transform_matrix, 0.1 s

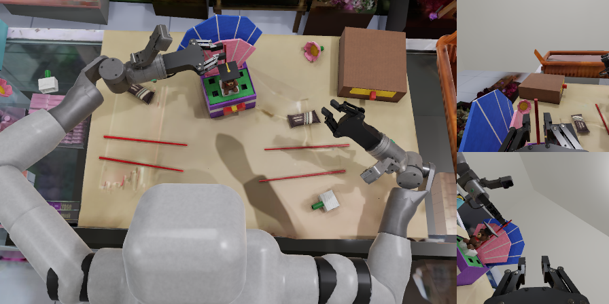R 377 -264 212, 46 80 38, 30 -54 78, 22. L 521 -10 213, 28 -96 0, -96 -28 0, 20. Camera 2 -45 1040, 31 1 -95, 2 -100 -1
right matrix: -0.836 0.301 0.458 0.377 0.244 -0.543 0.803 -0.264 0.491 0.784 0.380 0.212; gripper: 0.022
left matrix: 0.000 -0.960 0.279 0.521 0.004 -0.279 -0.960 -0.010 1.000 0.001 0.004 0.213; gripper: 0.020

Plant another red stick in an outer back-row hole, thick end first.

right matrix: -0.836 0.302 0.458 0.377 0.244 -0.542 0.804 -0.264 0.491 0.784 0.380 0.212; gripper: 0.023
left matrix: -0.001 -0.959 0.282 0.518 0.004 -0.282 -0.959 0.002 1.000 0.000 0.004 0.215
